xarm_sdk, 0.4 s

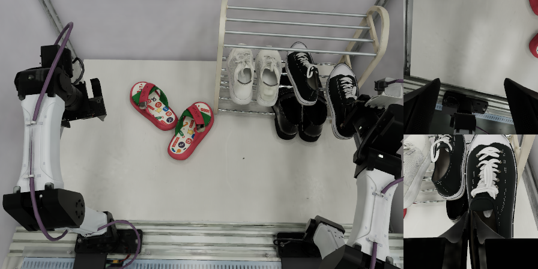R 324 -373 293, 97 2 -26, -3 -98 -19, 4. L 278 357 281, 41 12 -90, 27 -96 -1, 86. Camera -170 26 975, 50 1 -86, 2 -100 0
right.set_servo_cartesian([324.3, -372.6, 292.9, -144.2, -71.5, -36.0])
right.set_gripper_position(36)
left.set_servo_cartesian([278.4, 357.0, 281.2, -179.7, -25.2, 15.4])
left.set_gripper_position(843)

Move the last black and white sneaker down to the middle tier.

right.set_servo_cartesian([398.5, -379.5, 301.8, -143.2, -72.7, -37.9])
right.set_gripper_position(0)
left.set_servo_cartesian([278.3, 356.8, 281.0, -179.7, -25.2, 15.3])
left.set_gripper_position(850)
